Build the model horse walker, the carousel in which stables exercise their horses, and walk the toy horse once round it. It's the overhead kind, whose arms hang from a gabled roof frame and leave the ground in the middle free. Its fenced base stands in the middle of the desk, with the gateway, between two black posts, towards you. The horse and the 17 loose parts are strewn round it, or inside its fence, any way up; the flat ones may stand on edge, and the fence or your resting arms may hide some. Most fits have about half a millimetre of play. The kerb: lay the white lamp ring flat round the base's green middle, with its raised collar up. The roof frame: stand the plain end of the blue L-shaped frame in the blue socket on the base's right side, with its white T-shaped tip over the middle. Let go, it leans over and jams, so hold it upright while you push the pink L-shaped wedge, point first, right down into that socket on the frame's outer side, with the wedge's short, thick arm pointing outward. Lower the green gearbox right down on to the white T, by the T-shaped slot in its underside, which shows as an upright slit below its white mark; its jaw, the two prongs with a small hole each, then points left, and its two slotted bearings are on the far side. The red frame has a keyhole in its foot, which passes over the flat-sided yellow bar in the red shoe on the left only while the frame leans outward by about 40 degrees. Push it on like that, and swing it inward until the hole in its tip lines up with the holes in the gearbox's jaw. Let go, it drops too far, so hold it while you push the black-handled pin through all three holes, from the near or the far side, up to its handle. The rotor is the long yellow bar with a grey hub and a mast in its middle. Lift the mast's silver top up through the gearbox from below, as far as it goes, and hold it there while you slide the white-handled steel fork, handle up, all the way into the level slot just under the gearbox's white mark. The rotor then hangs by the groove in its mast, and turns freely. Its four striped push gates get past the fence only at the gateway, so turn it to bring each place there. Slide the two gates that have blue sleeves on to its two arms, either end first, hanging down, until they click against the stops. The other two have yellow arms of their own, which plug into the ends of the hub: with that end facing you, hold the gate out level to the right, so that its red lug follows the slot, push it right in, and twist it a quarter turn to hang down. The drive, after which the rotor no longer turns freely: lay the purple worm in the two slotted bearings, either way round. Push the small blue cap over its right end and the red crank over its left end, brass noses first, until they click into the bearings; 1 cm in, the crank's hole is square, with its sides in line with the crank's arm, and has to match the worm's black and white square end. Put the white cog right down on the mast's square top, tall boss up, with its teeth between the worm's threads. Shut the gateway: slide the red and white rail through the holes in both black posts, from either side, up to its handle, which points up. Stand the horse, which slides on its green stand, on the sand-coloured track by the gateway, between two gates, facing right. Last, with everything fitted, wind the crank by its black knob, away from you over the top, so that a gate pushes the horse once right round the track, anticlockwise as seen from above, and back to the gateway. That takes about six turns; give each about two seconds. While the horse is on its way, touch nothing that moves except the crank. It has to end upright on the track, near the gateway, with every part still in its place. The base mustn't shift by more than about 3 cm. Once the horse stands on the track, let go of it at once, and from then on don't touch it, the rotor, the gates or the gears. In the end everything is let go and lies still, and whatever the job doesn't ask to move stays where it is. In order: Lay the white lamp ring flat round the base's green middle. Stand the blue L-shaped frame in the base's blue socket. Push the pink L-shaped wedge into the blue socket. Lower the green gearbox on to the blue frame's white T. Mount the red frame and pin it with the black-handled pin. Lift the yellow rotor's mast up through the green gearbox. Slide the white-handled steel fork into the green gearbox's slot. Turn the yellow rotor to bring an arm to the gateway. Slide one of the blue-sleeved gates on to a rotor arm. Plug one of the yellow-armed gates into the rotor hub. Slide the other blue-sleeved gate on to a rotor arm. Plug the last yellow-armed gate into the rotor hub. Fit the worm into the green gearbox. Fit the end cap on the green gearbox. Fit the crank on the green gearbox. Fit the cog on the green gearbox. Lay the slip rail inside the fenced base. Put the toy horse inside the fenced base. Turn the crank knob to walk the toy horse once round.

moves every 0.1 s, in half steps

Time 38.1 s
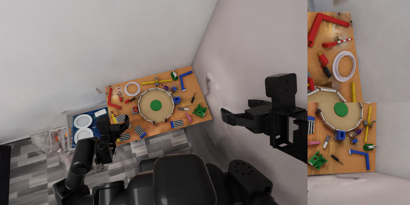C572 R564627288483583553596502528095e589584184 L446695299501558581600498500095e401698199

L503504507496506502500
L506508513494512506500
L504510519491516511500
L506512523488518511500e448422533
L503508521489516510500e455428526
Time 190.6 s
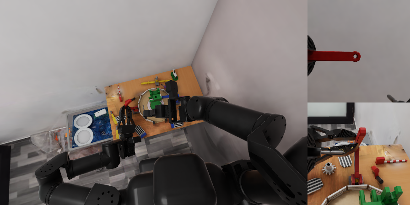C572 R484678293429570508571570513012e568576243 L455696310492480598582554518015e388670220

hold
hold
L502504501
L502506501
L504506500
L504506500
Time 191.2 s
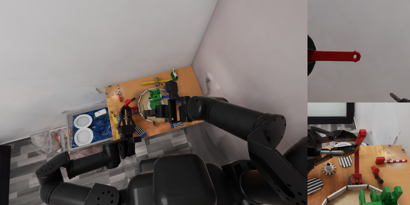C572 R484678293429570508571570513012e568576243 L455697310492480598582554518015e388671220

L506506502
L506506502e505518496
L507506500e504520493
L504506500
L506506502
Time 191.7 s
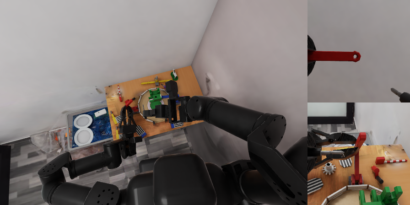C572 R484678293429570508571570513012e568576243 L456698310492480598582554518015e389674219

L506508502
L504506500
L503506499e504516493
L504506500e505518492
L504506500
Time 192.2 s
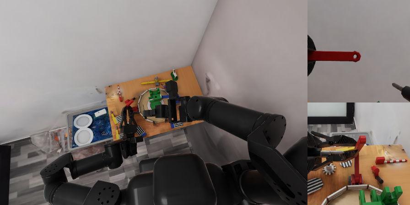C572 R484678293429570508571570513012e568576243 L457700311492480598582554518015e390676219

L504508500
L506508502
L504506500
Le503512492
Le503510492
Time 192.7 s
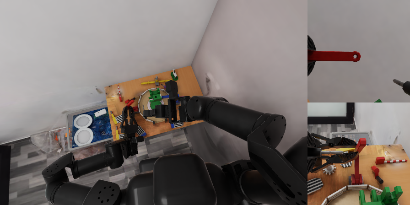C572 R484679293429570508571570513012e568576243 L458700311492479598582554518015e390677219

hold
hold
hold
L504502500498500503490
L506500502498500506490
L506498502497500508490
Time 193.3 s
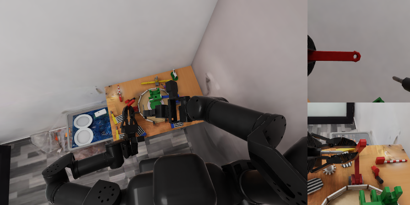C572 R484679293429570508571570513012e568576243 L458700311492480598580557518015e390678219

L506498502497500508490
L506498502498500506490
L504498500e502510489
L506498502498500506490e502512489
L506500502497500508490
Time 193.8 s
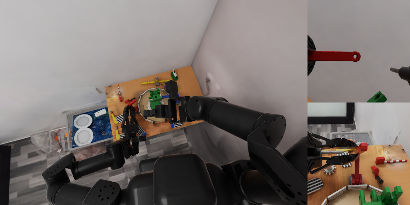C572 R484679293429570508571570513012e568576243 L460700311494481598577562517015e391679218

L506498502498500506490
L507498500498500506490
L507498500497500508490
L504500500
L504500500500500504490
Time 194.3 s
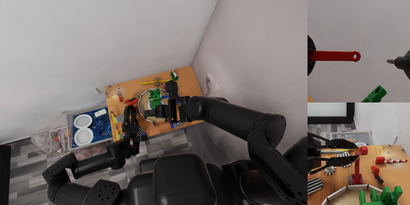C572 R484679293429570508571570513012e568576243 L461699311495482598573566516014e391679218

L506498502498500506490e504512493
L508498503497500508490e504514493
L506500502498500506490
L507500500500500507490
L506500502
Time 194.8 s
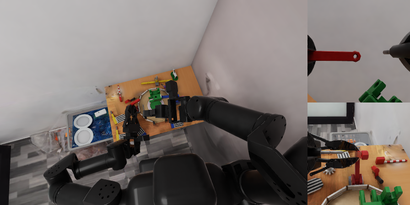C572 R484679293429570508571570513012e568576243 L462699312496483598569571515015e392681218

L506500502498500506490
L506500502497500508490
L508500503497500508490
L508500503498500506490
L506500502498500506490e507514497
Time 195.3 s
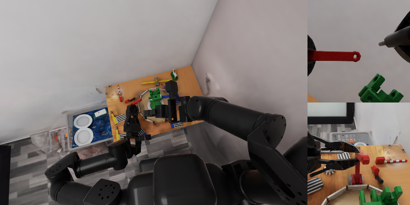C572 R484679293429570508571570513012e568576243 L464699312497484599564575514015e392682219

L506500502e504514493
L504500500498500506490
L507500500497500508490
L507500500497500508490
L508500503498500506490
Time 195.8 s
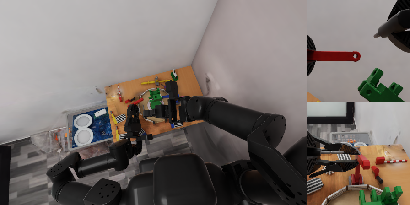C572 R484679293429570508571570513012e568576243 L465699312498485599560579513015e393683219

L508500503500500507490
L506500502
L506500502498500506490
L506500502497500508490
L506500502497500508490
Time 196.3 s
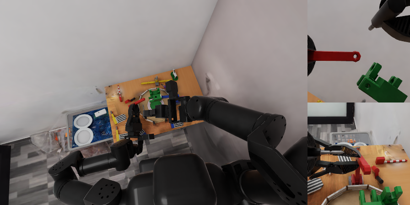C572 R484679293429570508571570513012e568576243 L467699313499487599555583512015e394684221

L507500500498500506490
L507502500498500506490e508512503
L506502502
L506502502498500506490
L506502502497500508490
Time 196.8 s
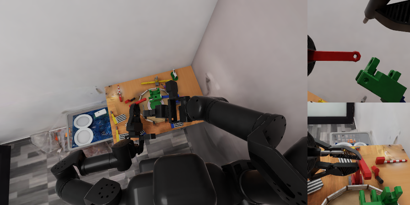C572 R484679293429570508571570513012e568576243 L468699313499488599550586511014e395686223

L509502501497500508490
L509502501497500508490
L507502500497500508490
L504502500
hold
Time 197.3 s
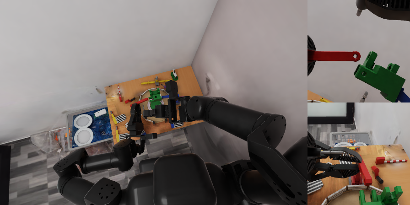C572 R484679293429570508571570513012e568576244 L469699313500489599545589510014e397687225

hold
hold
R522532517e498508525
R568590539e495526566
R583608534496500500490e494532575
R548564510494502498490e496520543
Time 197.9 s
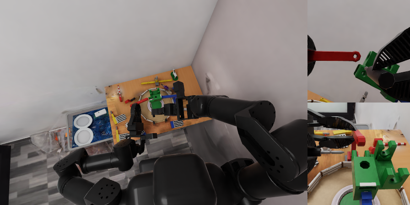C572 R494693298429570507570570513012e567580253 L470699314500489599545589510015e397687225

R512516503
hold
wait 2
L503500499501500503490
L506500502498500506490
L508500503497502508490
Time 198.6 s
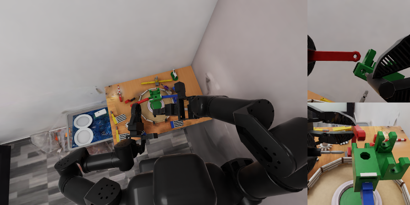C572 R495694298429570507570570513012e567581254 L470699314500490599542590509015e398688226

L506500502497502508490
L506500502498500506490
L506500502498500506490
L504500500
L504500500498500506490
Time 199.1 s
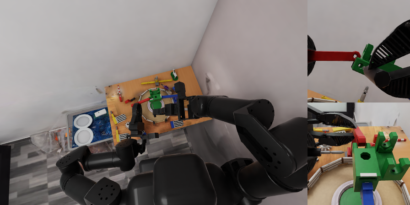C572 R495694298429570507570570513012e567581254 L472699314501491600537593508015e399688228

L506502502497500508490
L506502502497502508490
L504500500e500490514
L504500500500500504490
L506502502500500507490
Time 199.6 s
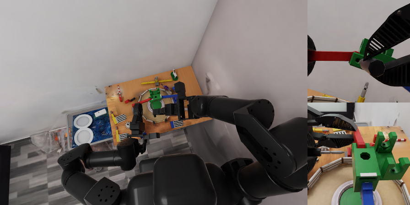C572 R495694298429570507570570513012e567581254 L473700314502493600532595506015e400688232

L506502502500500507490
L503500502
hold
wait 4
L502500501
hold
